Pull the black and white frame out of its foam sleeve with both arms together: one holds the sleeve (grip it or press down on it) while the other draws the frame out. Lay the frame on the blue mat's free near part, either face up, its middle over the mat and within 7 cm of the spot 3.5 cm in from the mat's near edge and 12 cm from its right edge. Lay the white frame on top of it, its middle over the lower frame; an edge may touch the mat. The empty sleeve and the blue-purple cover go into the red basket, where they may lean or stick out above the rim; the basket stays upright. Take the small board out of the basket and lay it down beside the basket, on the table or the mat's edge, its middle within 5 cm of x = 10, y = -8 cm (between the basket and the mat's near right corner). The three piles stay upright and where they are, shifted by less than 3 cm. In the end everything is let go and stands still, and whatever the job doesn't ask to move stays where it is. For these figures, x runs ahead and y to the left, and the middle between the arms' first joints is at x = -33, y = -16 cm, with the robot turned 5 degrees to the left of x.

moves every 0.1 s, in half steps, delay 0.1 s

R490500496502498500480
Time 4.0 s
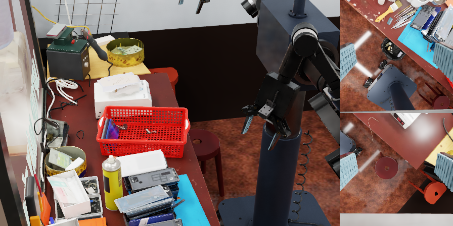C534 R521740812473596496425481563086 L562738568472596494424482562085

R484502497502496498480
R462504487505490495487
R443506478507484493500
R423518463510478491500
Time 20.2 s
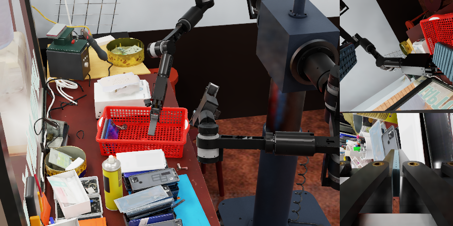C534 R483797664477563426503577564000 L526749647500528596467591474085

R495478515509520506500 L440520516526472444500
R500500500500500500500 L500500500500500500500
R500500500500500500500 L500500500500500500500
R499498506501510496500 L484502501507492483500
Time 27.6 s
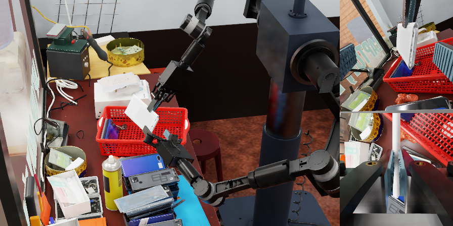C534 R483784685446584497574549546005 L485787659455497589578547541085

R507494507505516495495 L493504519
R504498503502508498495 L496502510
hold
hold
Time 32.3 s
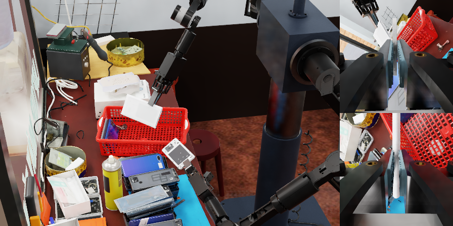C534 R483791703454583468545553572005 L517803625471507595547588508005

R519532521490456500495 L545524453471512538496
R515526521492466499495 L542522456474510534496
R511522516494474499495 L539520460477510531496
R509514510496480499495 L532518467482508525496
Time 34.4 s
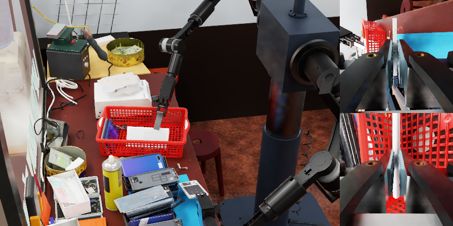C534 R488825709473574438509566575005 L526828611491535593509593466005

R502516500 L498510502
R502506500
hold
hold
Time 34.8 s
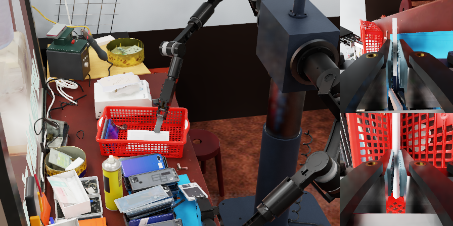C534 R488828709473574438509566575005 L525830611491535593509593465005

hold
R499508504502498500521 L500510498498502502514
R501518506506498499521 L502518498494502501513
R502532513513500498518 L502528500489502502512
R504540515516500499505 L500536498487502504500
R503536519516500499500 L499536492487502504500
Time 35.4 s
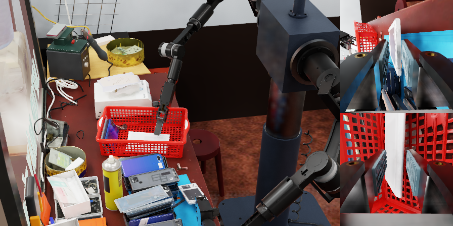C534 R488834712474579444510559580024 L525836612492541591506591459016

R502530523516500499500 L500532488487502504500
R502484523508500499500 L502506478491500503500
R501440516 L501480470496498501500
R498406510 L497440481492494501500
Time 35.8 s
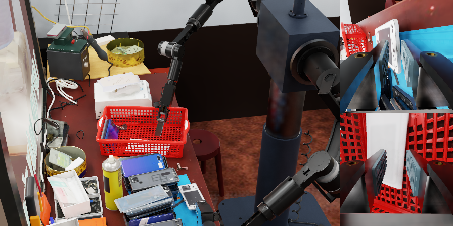C534 R488832716474583450510554584024 L526837607491547588504588454016

R497386504 L494412497488492500500
R513400470494490497500 L490392498487490504500
R533422437487480492500 L488384500485490504500
R546460408480474488500 L471392515479486503500
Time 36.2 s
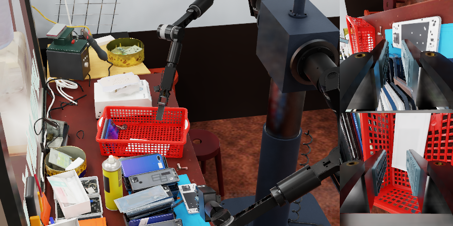C534 R492812710481581445505557582024 L524816608486554583508584446016

R549490393473472489500 L453404528471482503500
R546500384469474491500 L428436545468480507500
R538496381467478492500 L407466555470476511500
R526494385466484496500 L403488567470478509500
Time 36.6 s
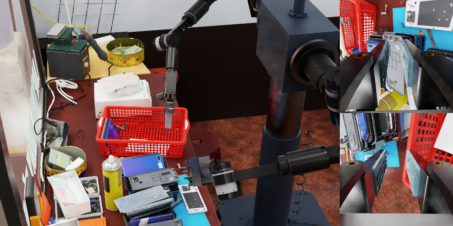C534 R501810687498568426492573568024 L510803617472570565517571431016

R512492393466488498500 L406500565468480507500
R504514417474494498500 L406502565468482507500
R501534443486500498500 L410502564470482507500
R504536466 L406506563470482507500
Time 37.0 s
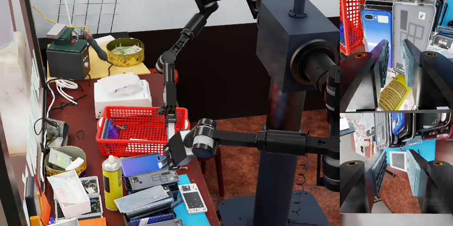C534 R502813669502553415489584552024 L490804630460582542528554421016

R505528481 L404512563471484505500
R503514492 L410520554475486504500
R500504498 L413524546477488504500
L423528534481490503500
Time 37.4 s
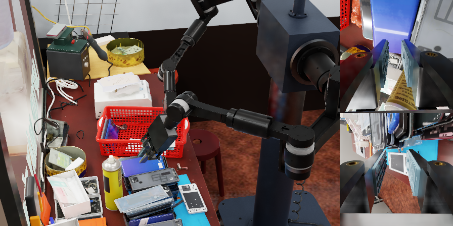C534 R502816667502552415489585552024 L470808639453586520538540416016

L434530529487492502500
L456522523491494503500
L473514514494496501500
L487506506
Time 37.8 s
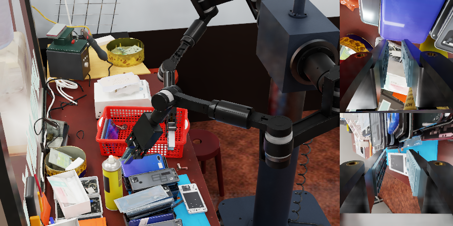C534 R502816667502552415489585552024 L459812643451587511541534416016

L497502504
hold
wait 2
L492502497
L487506494
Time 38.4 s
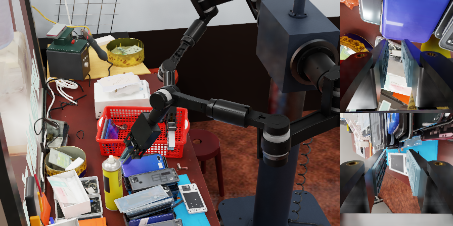C534 R502816667502552415489585552024 L459813643451587511541534415016

L473510491
L462514487
L470520495
L485526506
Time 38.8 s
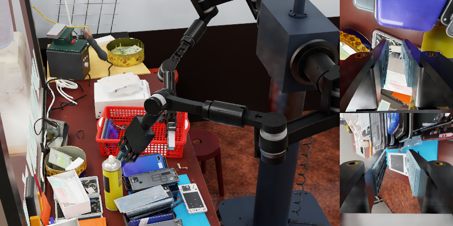C534 R502816667502552415489585552024 L452816640451587510542534416016

L497518506
L503508505
L513502504
L521500508
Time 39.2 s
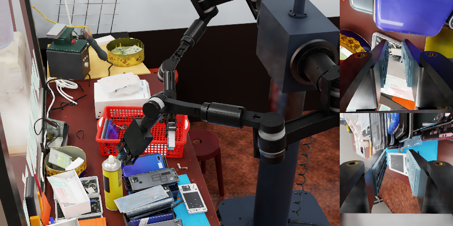C534 R502816667502552415489585552024 L453818643451587511541534415016

L533500508
L543500511
L547500510
L545500510
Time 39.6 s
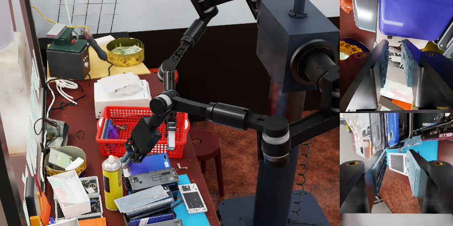C534 R502816667502552415489585552024 L462818645451587511541534416016

L529498507
L516498503
L505492497
L497484491
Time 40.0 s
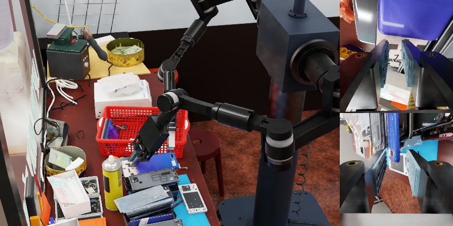C534 R502816667502552415489585552024 L466818646452587511541534415016

L491468484
L488456478
L488450478
L490452478
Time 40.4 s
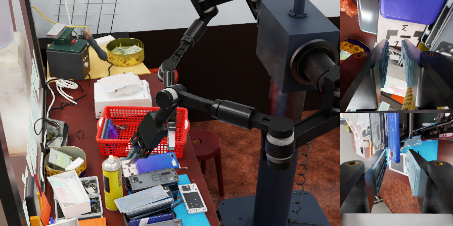C534 R502816667502552415489585552024 L464810642452587511541534415016

L492466485
L493480491
L497490495
L498496498
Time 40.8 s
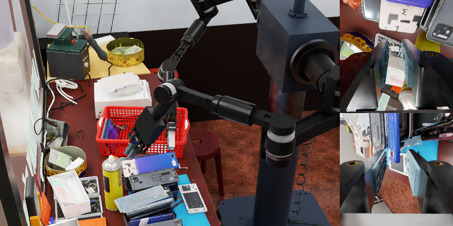C534 R502816667502552415489585552024 L463805640452587511541534415016

hold
hold
R501504494498500498500
R502506488496500497500
R504510474494500497500
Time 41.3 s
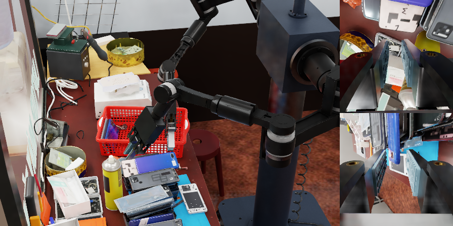C534 R502817665503551414490585551024 L463804640452587511541534415016

R504512466494498497500
R505510470
R506506479
R504502489
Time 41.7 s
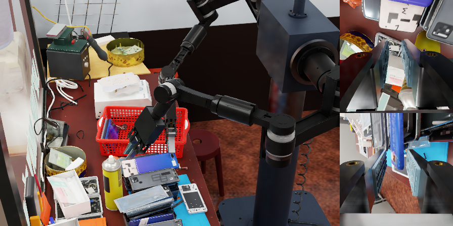C534 R502819660504549413490587549024 L463804640452587511541534415016

hold
hold
hold
R500498500500500500475
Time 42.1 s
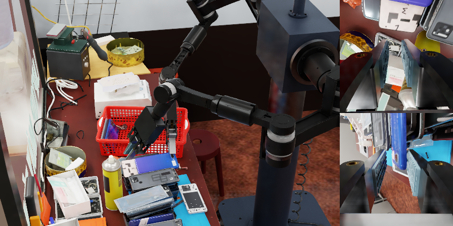C534 R503819659504549413491587549024 L463804640452587511541534415016

R498496500500502500475
R500492498500500500485
R500488500500500498493
R497474504500502498493
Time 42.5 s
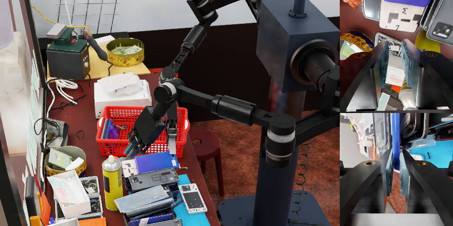C534 R503817659504549413491587548007 L463804640452587511541534415016

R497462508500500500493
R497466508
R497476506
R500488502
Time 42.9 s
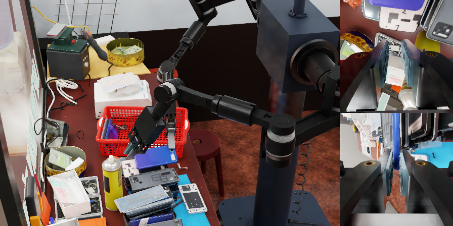C534 R502811660504549413491587549007 L463804640452587511541534415016

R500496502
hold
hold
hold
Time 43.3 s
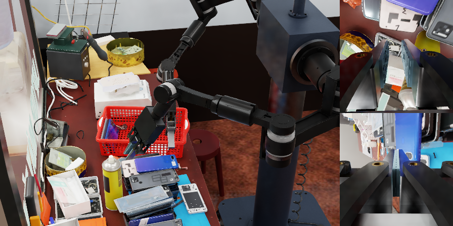C534 R502811660504549413491587549000 L463804640452587511541534415016

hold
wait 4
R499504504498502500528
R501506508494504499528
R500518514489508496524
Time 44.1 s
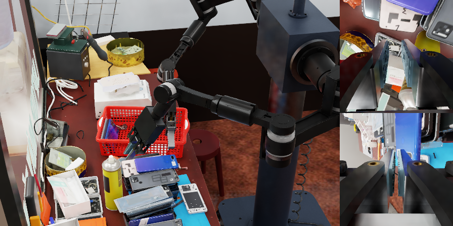C534 R502811661503547412491588547021 L463804640452587511541534415016

R499528516487512494506
R500528510491510494500
R502520500494504497500
R500510498
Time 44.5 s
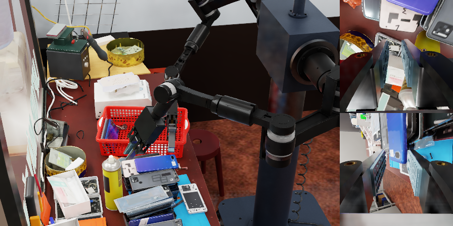C534 R502815663499541409496591541026 L463804640452587511541534415016

R500504498
hold
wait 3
R501504496
R499510492
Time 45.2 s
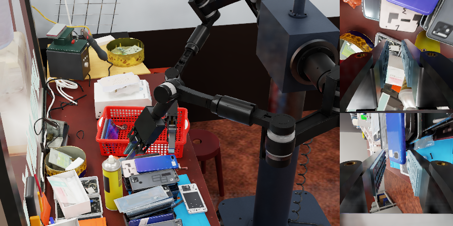C534 R502816662499540409496591540026 L463804640452587511541534415016

R499514480
R501514470
R503504472
R502496478
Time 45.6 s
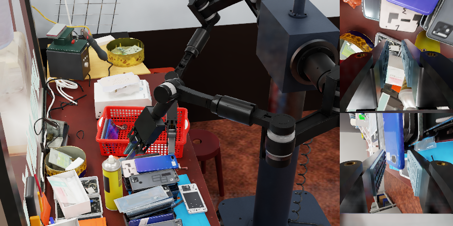C534 R502818658499540408496591540026 L463804640452587511541534415016

R502490488
R501486494
R500490498
hold
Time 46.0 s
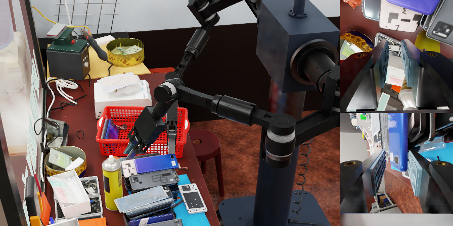C534 R502817656499540409497591540026 L463804640452587511541534415016

hold
hold
hold
R500498500500500498473
R500494500500500498473
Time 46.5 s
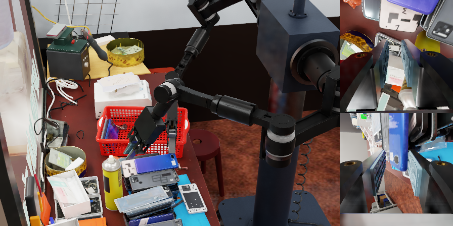C534 R502816656499540409497591540016 L463804640452587511541534415016

R498490498500500500484
R501490496500502500493
R499478508500502500493
R497466518500500500493
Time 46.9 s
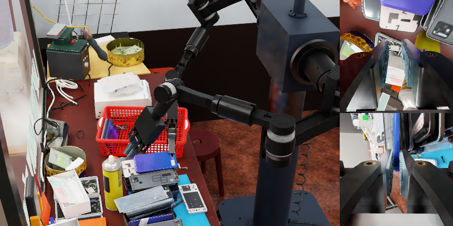C534 R502814656498540409497591540007 L463804640452587511541534415016

R495468515
R496478511
R499488506
hold
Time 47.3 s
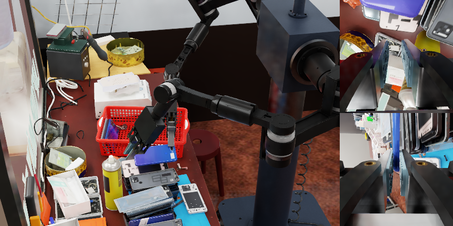C534 R502809659498540409497591540007 L463804640452587511541534415016

hold
hold
R498498510502502498493
R495498517506504499493
R492496535512506502493
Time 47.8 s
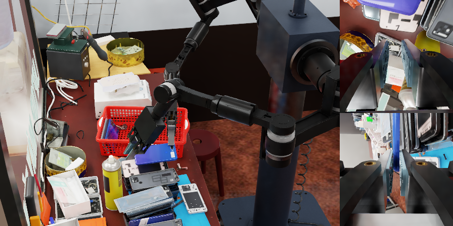C534 R502808661497542409499591542007 L463804640452587511541534415016

R490492549516510503493
R486488558519512505493
R485488562521512506493
R487486565521510506494
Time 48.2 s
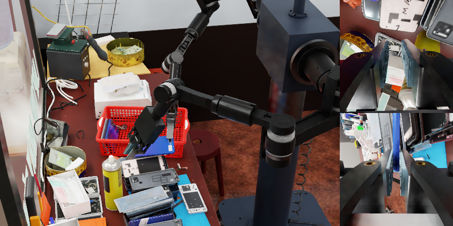C534 R500806672489554416503584554007 L463804640452587511541534415016

R484486570523512506494
R480484582528516505494
R478482594532518505494
R475490599532518505494
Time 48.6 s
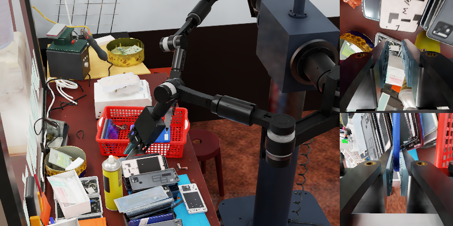C534 R497804686481567428508574567007 L463804640452587511541534415016

R477502600532518505494
R485540566515508505494 L498506502
R490574533499496504494 L495514503
R499592518494494501494 L492522509502502500500
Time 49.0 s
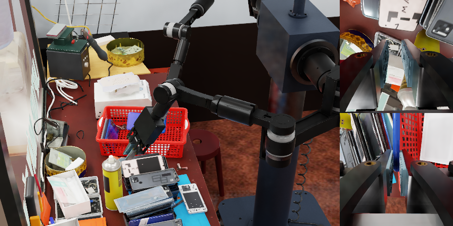C534 R493811703473576440510564576007 L462805639451587511542534416016

R502592511492496501494 L490528512
R503578507494498499493 L490532512
R503560507496498497493 L490534512502502502500
R502540502 L492524509
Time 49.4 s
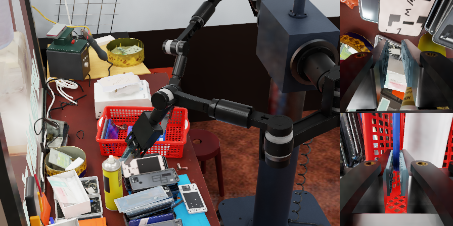C534 R493825705474573437508567574007 L460811642451586512541535416016

R502528500 L495518505
R500514498 L497510504
R502504498
hold
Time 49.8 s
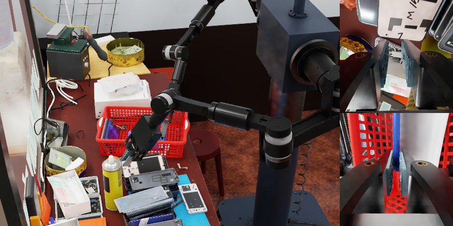C534 R493830705475573436508567574007 L459814643451586513540536416016

hold
R502506500506500499519 L492502499
R502510498510500500519 L486504500
R501516506514500500518 L472512499
R501524516518500499505 L460518497
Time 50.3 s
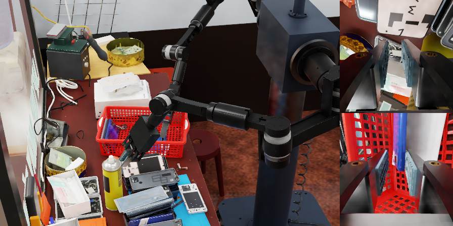C534 R494832705476577441509562578024 L456815642450586513540535415016

R502522527516498499500 L469522503
R503516533513498498500 L480526509
R503482529506500499500 L492520509
R503448519 L501510506
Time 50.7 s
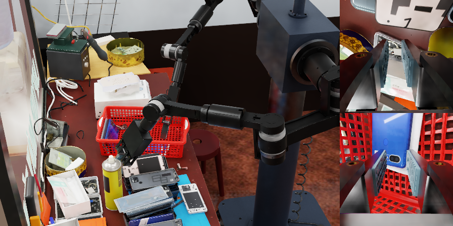C534 R494834711477583449509554584024 L451820642451586513540536416016

R498420510 L513504506
R497404504 L521500506
R496410501 L533500508
R498424502 L541500509
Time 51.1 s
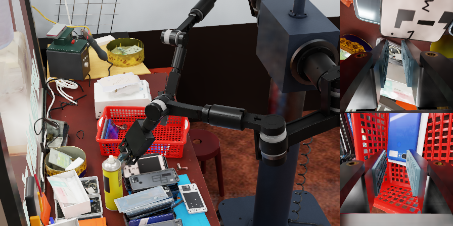C534 R494817712476583449509554583024 L455820645450586513540536415016

R498450500 L547502510
R498472500 L549502508
R500486500 L539500507
L526500504
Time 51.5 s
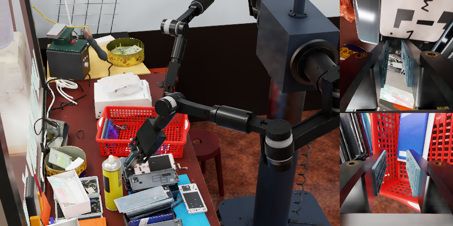C534 R494809712476582449509554583024 L464820648450586513539536415016

L514498500
L507494497
L500480490
L496468485
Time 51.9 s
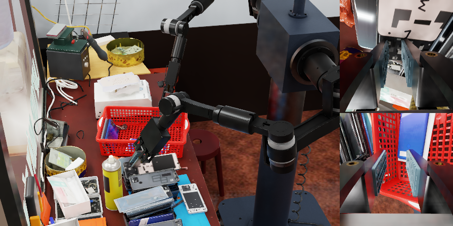C534 R494809712476582449509554583024 L467819647451586513540536415016

L505458485
L517456485
L514466488
L508480491
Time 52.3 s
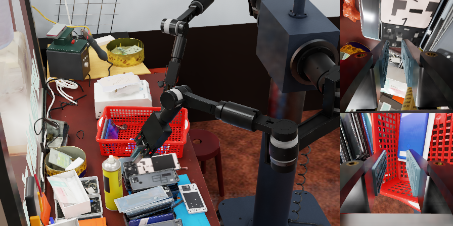C534 R494809712476582449509554583024 L469811644451586513539535415016

L505490497
hold
hold
hold
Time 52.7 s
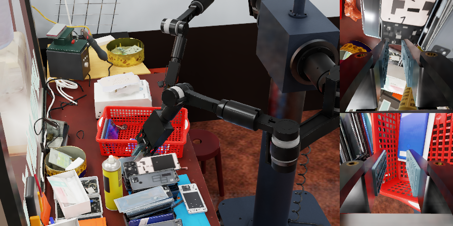C534 R494809712476582449509554583024 L469809644451586513539535415016

L508502501500502498540
L518504503503504496540
L541506507503508492540
L559508512504512490539
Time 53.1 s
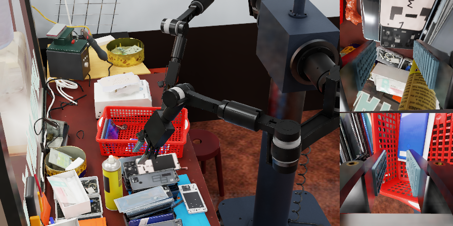C534 R494809712476582449509554583024 L474810645454587516538536414057

L581510516506518487528
L598512519509522485517
L604514520509522483505
L604514520509522483500
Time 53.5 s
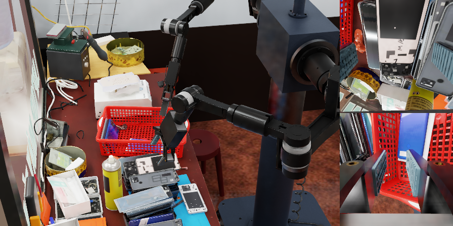C534 R494809712476582449509554583024 L493812649466590527527537411083

L578526521506514489500
L553538523503508492500
L531532519
L516524513
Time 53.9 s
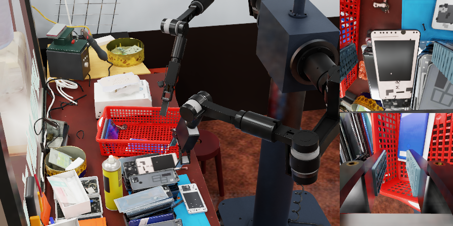C534 R494809712476582449509554583024 L506818653474591532523538410083

L505512505
L502504502
hold
hold
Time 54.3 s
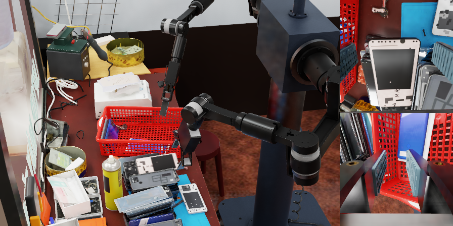C534 R494809712476582449509554583024 L507820654475591532523538410083

hold
L500506502
L497512504500498502500
L495520507
L492528511502500502500
L496524510
